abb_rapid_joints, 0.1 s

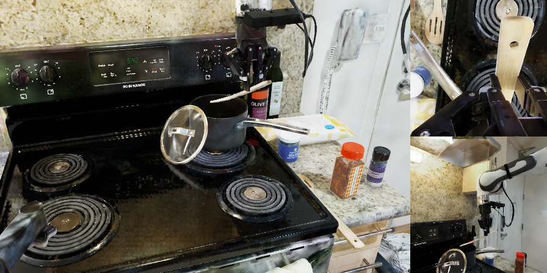R joints 13 11 -20 -98 4 101 -1, 579 -52 240, -14 2 -99, 10 99 0, 23. Camera -101 497 574, 75 -46 -48, -52 -85 0
MoveAbsJ [13.1,11.3,-20.2,-98.2,4.3,101.2,-1.5], vmax, fine, tool0;
g_MoveTo 23.1;

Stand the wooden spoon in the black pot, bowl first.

MoveAbsJ [12.4,14.4,-20.1,-95.2,5.2,100.1,-2.0], vmax, fine, tool0;
g_MoveTo 0.0;
